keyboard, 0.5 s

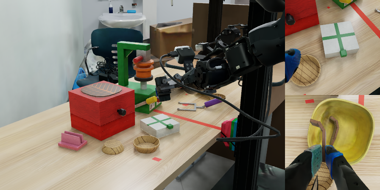R 259 386 1272, -35 90 26, 61 1 79, 2. L 88 299 844, -33 50 80, 92 0 38, 95. Camera 470, 0 34 94, 100 1 0

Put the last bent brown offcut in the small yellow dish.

R> d9 f6 w18 k1 l1 x2
